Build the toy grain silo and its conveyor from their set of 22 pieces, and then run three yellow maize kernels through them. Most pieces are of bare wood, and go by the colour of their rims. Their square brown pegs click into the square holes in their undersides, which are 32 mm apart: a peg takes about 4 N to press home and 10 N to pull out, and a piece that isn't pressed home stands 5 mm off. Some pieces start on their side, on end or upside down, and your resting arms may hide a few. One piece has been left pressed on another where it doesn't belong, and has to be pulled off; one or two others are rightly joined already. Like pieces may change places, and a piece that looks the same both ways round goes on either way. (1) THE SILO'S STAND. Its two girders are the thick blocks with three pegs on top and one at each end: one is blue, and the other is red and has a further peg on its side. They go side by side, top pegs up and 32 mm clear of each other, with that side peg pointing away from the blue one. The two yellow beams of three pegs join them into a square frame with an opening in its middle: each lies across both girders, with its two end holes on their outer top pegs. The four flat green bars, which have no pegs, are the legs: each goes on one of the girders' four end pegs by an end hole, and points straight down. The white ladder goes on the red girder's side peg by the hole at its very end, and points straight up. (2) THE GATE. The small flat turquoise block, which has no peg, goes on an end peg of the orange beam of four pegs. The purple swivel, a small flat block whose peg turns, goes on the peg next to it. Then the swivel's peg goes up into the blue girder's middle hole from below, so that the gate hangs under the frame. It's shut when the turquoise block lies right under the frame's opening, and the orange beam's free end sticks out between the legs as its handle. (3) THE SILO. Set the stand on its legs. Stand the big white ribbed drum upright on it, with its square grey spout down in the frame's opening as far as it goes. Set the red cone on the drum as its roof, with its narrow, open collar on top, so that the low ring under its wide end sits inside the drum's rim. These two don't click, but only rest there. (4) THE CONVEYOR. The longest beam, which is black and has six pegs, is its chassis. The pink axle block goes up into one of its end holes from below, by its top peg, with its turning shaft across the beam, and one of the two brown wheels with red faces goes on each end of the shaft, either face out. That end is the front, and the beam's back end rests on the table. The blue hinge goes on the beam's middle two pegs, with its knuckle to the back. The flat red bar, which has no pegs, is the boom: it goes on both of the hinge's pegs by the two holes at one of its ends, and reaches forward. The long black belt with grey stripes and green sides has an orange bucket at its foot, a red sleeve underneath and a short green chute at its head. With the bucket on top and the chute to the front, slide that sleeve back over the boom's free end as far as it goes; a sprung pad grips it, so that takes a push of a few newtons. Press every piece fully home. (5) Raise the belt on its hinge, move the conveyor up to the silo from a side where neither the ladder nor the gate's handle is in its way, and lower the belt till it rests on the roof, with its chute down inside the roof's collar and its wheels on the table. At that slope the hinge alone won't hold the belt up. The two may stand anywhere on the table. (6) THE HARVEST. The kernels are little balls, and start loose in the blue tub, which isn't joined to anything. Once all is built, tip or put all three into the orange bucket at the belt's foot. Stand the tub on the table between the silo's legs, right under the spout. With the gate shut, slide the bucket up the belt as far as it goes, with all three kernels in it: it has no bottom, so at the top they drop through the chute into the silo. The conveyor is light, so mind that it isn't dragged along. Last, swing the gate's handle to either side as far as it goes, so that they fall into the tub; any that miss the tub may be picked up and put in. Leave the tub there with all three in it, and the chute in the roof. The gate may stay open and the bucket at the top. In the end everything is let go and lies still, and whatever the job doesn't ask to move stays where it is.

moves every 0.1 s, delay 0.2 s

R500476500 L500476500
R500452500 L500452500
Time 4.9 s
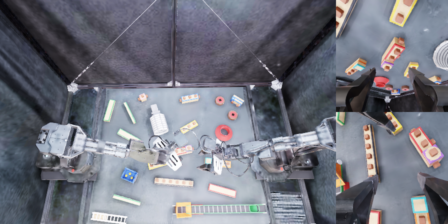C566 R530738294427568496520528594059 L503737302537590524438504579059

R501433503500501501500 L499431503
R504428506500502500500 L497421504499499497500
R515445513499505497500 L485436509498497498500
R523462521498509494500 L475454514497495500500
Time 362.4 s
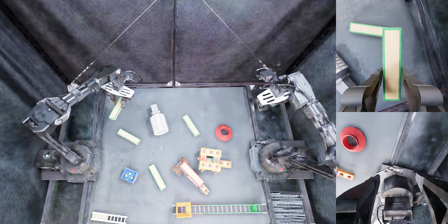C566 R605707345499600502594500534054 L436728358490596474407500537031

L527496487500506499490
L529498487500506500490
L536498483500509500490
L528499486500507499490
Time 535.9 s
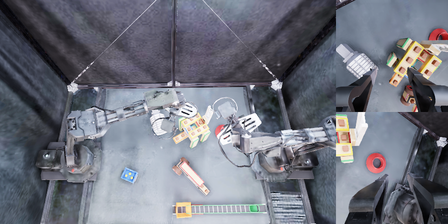C566 R562692324512577563581456538028 L511712345515597517591493460055

R459498495513497498500 L478491514498485499500
R459502497513498499500 L479492513498485499500
R460507498512498498500 L479493513498485499500
R461509499511497498500 L478494513497484499500
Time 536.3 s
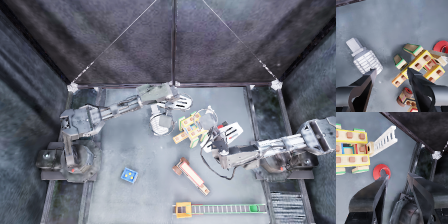C566 R547693321512566574577447535028 L504710350513598516597491478055

R462512499510497499500 L477493513497484499500
R463514499510497500500 L477493512497484499500
R463514500510498500500 L478494511497485499500
R466517501509498501500 L478494510498485499500
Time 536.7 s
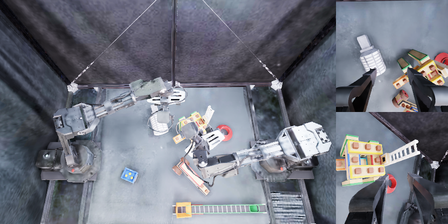C566 R534699320512557581573439531028 L497708354511598516599489497055

R469521502508498501500 L478495510498485499500
R470522503507498501500 L478495508497485499500
R472523504506499501500 L478495509497485499500
R473523505505499502500 L477496508497484499500
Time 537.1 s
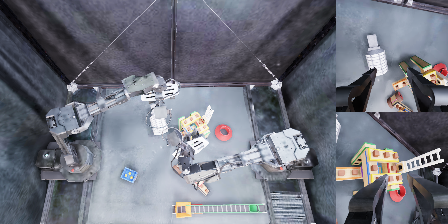C566 R522708320511549587571435528028 L490706358510598516598488515055

R474524507505499502500 L477497508498484499500
R474524508505499502500 L477497507498485499500
R475524508505500502500 L477497507497485500500
R475524509505500502500 L477496507497484500500
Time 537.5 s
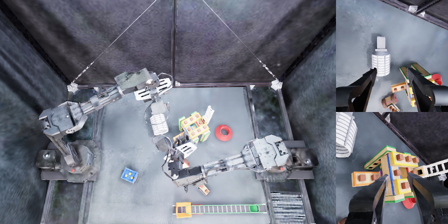C566 R513720320510544589569432526028 L483704360508599515593487534055

R474523508505500502500 L477497507497484499500
R473523508506499502500 L478498505498485499500
R474522508506499503500 L478498505498485499500
R476521512505500503500 L477499504498484500500
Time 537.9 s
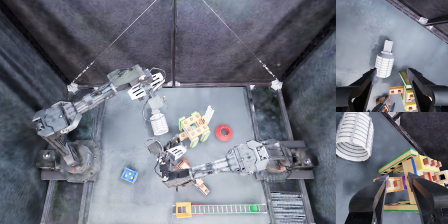C566 R504732322509540591567430524028 L475703362506599514585487551055

R477521517504500503500 L475498504497482499500
R482515517504500503500 L478499503497485499500
R489502513503500503500 L476499503497483499500
R494492507502500503500 L472500503497481500500
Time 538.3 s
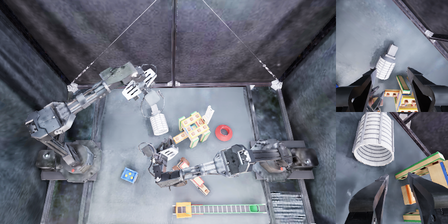C566 R496744324508536593566428522028 L467702364505599513573487567055

R497487503502500503500 L470500503497478499500
R498487503501500503500 L468501503497477499500
R498488503501500503500 L469501501497477499500
R498486503501501503500 L469501500497477499500
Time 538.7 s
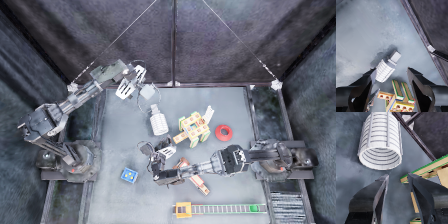C566 R494747326508535593566428521028 L459701364504599512558488581055

R499488502501501503500 L470502498496478500500
R499489501 L470502497496478500500
R499491501 L471503497497477500500
R499493501 L471504496497477499500
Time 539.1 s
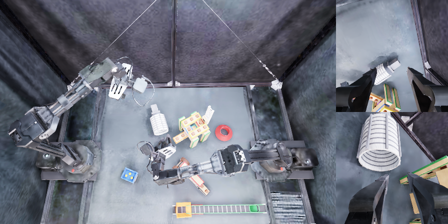C566 R494746326508534594567428520028 L447700364502599510529490595055

R499495500 L472504495497477499500
R500498500 L472505495497477499500
L473505494496478500500
L474506493496478500500
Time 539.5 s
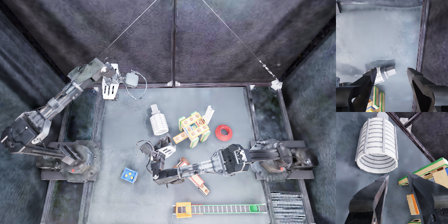C566 R494744327508534594568429520028 L437699362501600508501492600055

L473507492496477500500
L474507491497477500500
L475507490497477500500
L476508490496478500500
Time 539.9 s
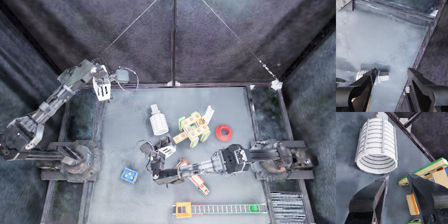C566 R494744327508534594568430520028 L428700359501600506473494596055

L476508490496478500500
L477509489496477500500
L478509488497477500500
L479511488496478500500
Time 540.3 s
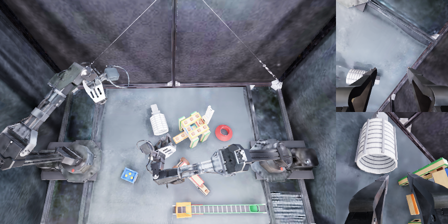C566 R494744327508534594568430520028 L420700355501600504447497585055

L479511487496478501500
L480511487496477501500
L488509491497486501500
L488509492497487501500
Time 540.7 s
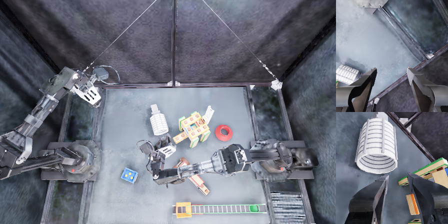C566 R494744327508534594568430520028 L413702351501600503425499566055

L489510492497487501500
L488509493497486500500
L492508495497491500500
L493508496497492501500
